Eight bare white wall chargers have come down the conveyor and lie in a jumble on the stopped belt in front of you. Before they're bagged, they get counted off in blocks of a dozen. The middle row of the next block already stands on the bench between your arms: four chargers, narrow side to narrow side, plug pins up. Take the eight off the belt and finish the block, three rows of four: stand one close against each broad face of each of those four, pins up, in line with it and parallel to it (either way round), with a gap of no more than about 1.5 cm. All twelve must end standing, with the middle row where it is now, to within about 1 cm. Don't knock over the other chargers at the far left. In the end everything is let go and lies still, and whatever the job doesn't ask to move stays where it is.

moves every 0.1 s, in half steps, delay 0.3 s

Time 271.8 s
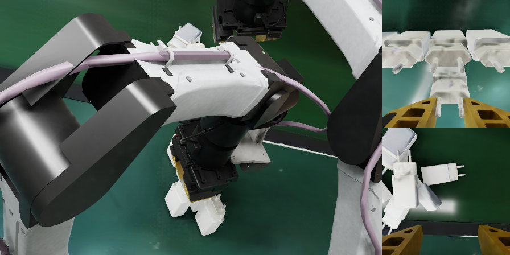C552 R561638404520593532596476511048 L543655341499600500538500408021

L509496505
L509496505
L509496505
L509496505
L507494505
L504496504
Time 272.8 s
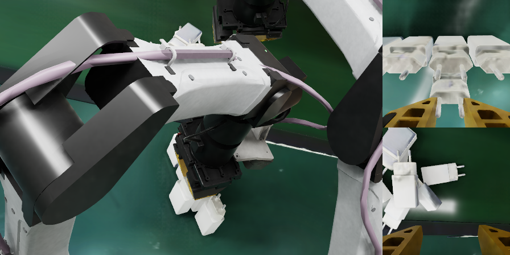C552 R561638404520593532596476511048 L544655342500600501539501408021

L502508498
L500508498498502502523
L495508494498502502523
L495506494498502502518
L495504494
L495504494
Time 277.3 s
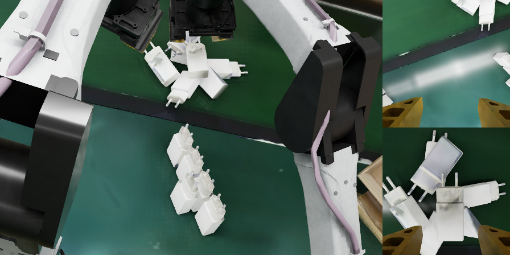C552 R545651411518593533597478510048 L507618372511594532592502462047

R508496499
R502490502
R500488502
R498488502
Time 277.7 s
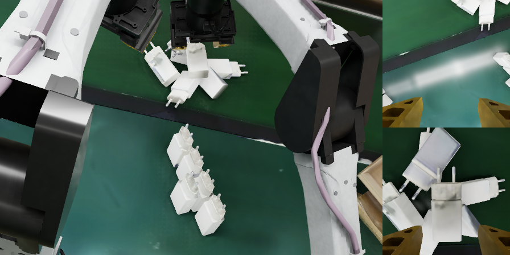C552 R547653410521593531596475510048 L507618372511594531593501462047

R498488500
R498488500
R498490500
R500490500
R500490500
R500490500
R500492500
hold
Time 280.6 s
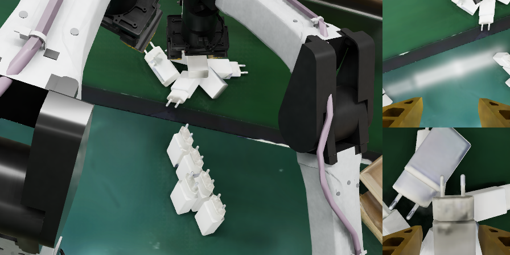C552 R548662412520592533597476508048 L507618372511594531593501462047

R506514501
R502514500
R500514498
R498514498
R498514498
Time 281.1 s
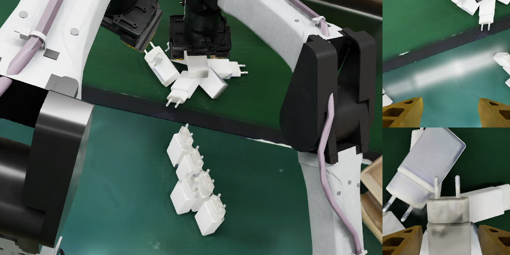C552 R549663413521592533597475508048 L507618372511594531593501462047

R500512496
R500512498
R500512498
R500510498
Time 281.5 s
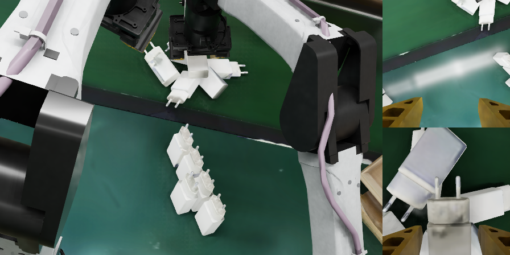C552 R549663413520592533597476508048 L507618372511594531593501462047

R500510498
R500506498
hold
hold
hold
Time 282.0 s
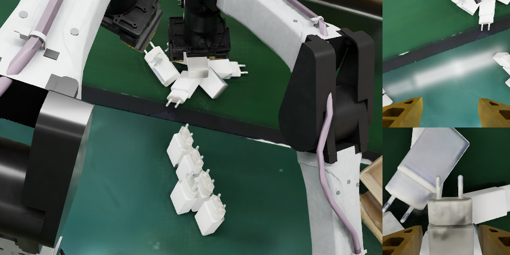C552 R549664413520592532597476509048 L507618372511594531593501462047

R500502500500500500460
R500502500500500500460
R498484502502498500467
R498466504504498500467
R498436504508498499467
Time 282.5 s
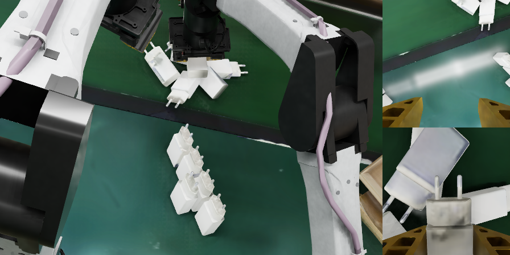C552 R549664413521592532597476509033 L507618372511594531593501462047

R497406506512498501490
R493390509528492499490
R493380507542488499490
R503388490550484494490
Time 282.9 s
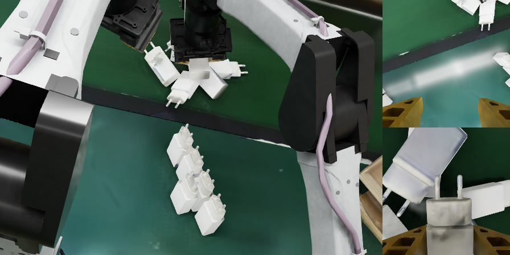C552 R549663411522593530596474510034 L507618372511594531593501462047

R505394471551482492490
R510406461551482490490 L500494498
R515418458549484487490 L500488496
R519424458547484487490 L502468496498500496500
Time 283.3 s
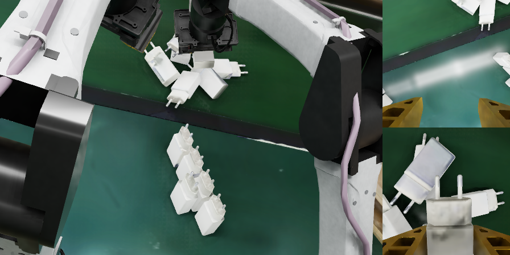C552 R549654412519587546596474510034 L507618372511594531593501462047

R521426457549484487490 L504452498497498494500
R521428455549484487490 L523450509496492484506
R519430456547484485490 L540456514493486477506
R517438458541486485490 L565474521489480471505
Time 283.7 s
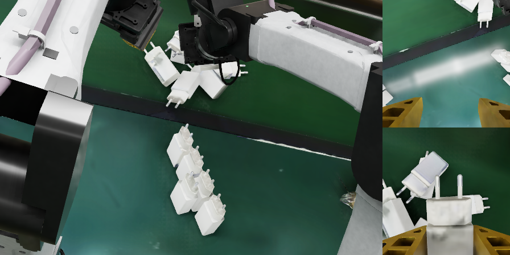C552 R550648406514572568594469512034 L507614371512595529593500462047

R516442462539486486490 L583486523487478469500
R513448468533490488490 L583494519489480471500
R511450469531490489490 L584496515487480471500
R509448469533490490490 L589492518489478471500
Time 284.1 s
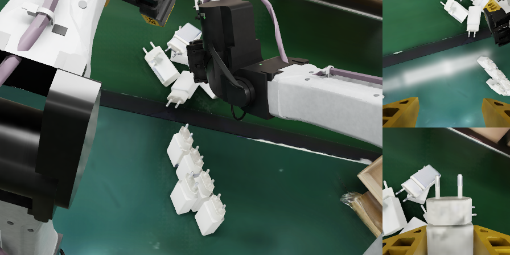C552 R552643401509553584592463513034 L512607374519594528594490469055

R509448469531488492490 L589490522489478473500
R510448467533488490490 L589492524487476471500
R508448467535488492490 L585494523487474471500
R505454469529488491490 L575494520487478473500
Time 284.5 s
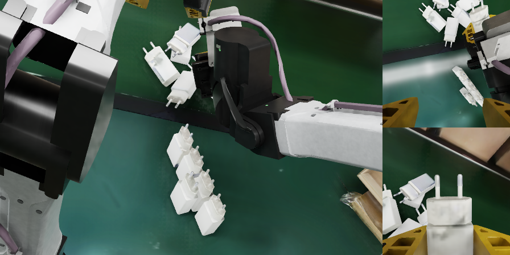C552 R554641396505538592590458512034 L524606377529592525595476478055

R502456468529486491490 L566502513487478473500
R498452468531486492490 L556508512487478473500
R496454468530486495490 L549514505485482475500
R493462477521488494490 L534522494482488484500
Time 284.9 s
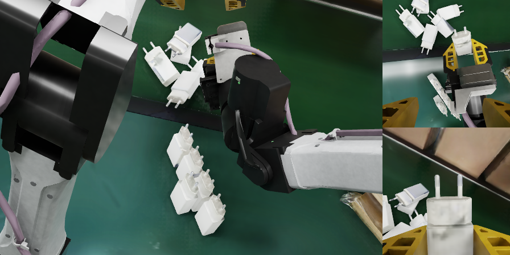C552 R556637392501522597588454509034 L536606382538589524593463490055

R492466481520488496490 L527526493485492488500
R490466485520488498490 L526530495489494489500
R490470485520488496490 L523534493489496491500
R491480487515488494490 L523528489489496491500
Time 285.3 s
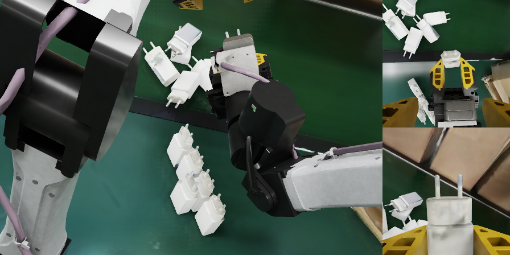C552 R558634389498509600586450506034 L541605384546585526588453500055

R492488487513490494490 L521520488491496493500
R491488489514490496490 L521516488493498495500
R493488491512492497490 L519516488
R493490495508492497490 L515512488
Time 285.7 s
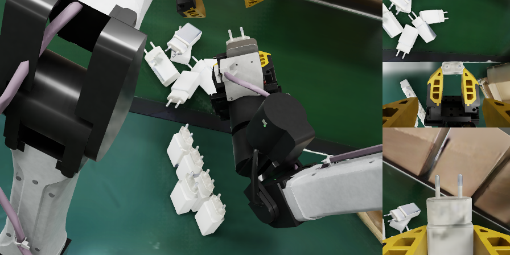C552 R557630386493499600586449505034 L543609386548584524586449505055

R494488497506494497490 L513510487
R496486498506496499490 L511506487
R498486498 L511506487
R500486500 L511506487
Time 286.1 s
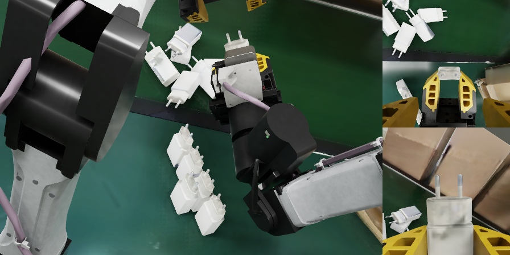C552 R557630385490495599585447506034 L544611386549584524585448507055

R500488500 L511506487
R500490500 L509502487
R500490498 L503496492
R500490500 L499494494
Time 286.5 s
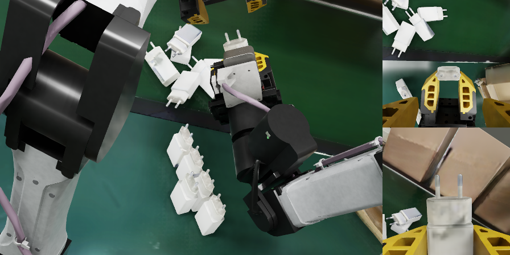C552 R556630385489494599584446506034 L545611386549584523585448507055

R500492500 L500492496
R500492500 L500494498
R500492500
R500494500
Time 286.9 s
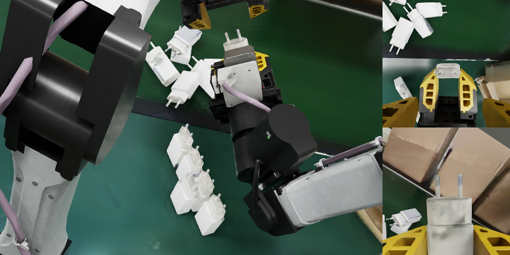C552 R556630385489493599584446506034 L545612384550584522585448507055

R500494500
R500494500
R500494500
R500496500
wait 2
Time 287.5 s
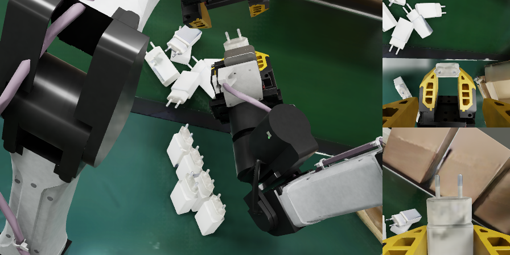C552 R556629385489493599584447506034 L545611384550584522585448506055

hold
L509514505508496499482
L515526510516490498482
L508528501510490503492
L500528498511484505500
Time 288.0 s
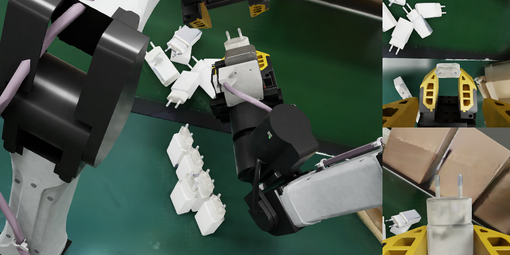C552 R556629385489493599584447506034 L546611385550583524585447506051

L498526504515482504500
L496528502515480504500
L494526503513482505500
L490522503509484507500
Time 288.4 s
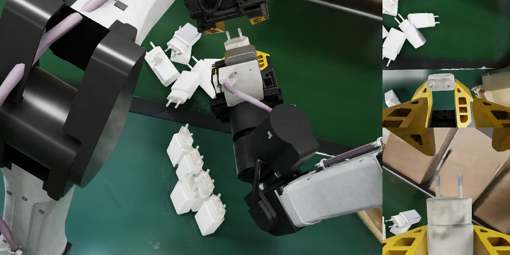C552 R556629385489493599584447506034 L550615386552579533583445503038

L491520505505488508500
L493518509503490506500
L495518511502492504500
L495518509500494504500
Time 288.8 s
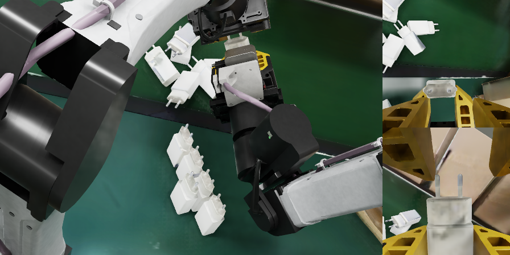C552 R556629385489493599584447506034 L551618386550577541583444504038

L495520507498496504500
L493520507499496506500
L493520507499496506500
L493520507499496506500
